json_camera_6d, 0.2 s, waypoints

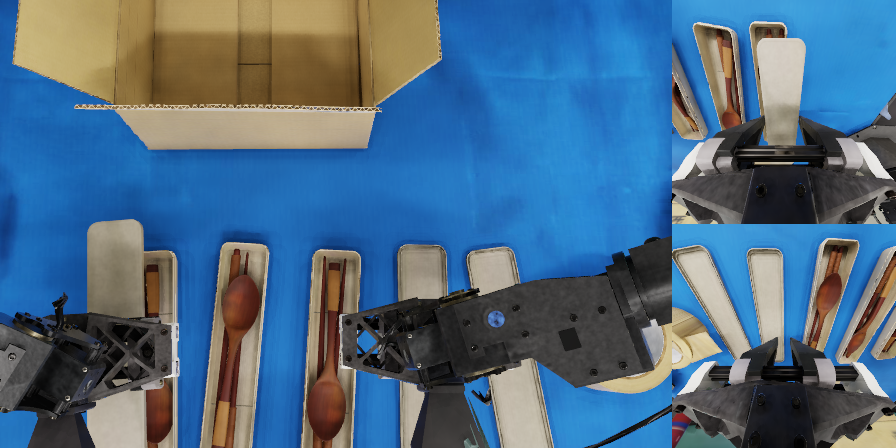R 72 117 605, -8 23 97, -100 -2 -8, 16. L -212 124 589, -5 19 98, -100 6 -6, 55. Camera 681, 2 -21 -98
{"right": {"position": [0.072, 0.117, 0.605], "rotation": [-0.002, 0.974, -0.229, -0.997, -0.020, -0.078], "gripper": 0.016}, "left": {"position": [-0.212, 0.124, 0.589], "rotation": [0.075, 0.980, -0.187, -0.996, 0.064, -0.064], "gripper": 0.055}}

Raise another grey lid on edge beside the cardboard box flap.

{"right": {"position": [0.071, 0.117, 0.602], "rotation": [0.000, 0.974, -0.228, -0.997, -0.019, -0.080], "gripper": 0.017}, "left": {"position": [-0.216, 0.127, 0.600], "rotation": [0.061, 0.982, -0.177, -0.996, 0.048, -0.079], "gripper": 0.043}}
